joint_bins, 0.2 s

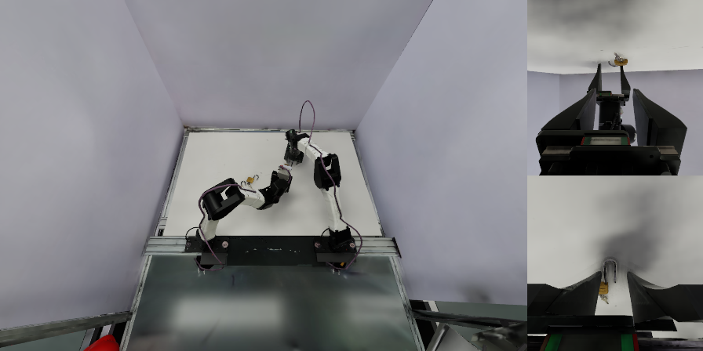R joints 20 143 122 -54 12 36, 494 -140 16, 32 -11 -94, -31 -95 0, 51. L joints -59 113 55 34 -37 -15, 331 -67 81, 89 -33 -31, 35 94 0, 50. Camera -198 40 992, 52 0 -86, 0 -100 1

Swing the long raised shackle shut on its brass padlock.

127 137 149 114 127 127 25 131 140 135 136 132 131 79
